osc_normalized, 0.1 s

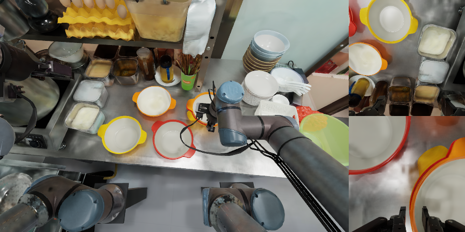R 353 -179 111, 9 -2 -100, 97 -22 9, 28. L 380 362 426, 48 -1 -88, 0 100 -1, 87. Camera 74 3 769, 44 -1 -90, -1 -100 0

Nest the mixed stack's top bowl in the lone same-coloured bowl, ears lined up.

[0.000, 0.000, 0.000, 0.000, 0.000, 0.000, 0.35, 0.000, 0.000, 0.000, 0.000, 0.000, 0.000, -0.99]
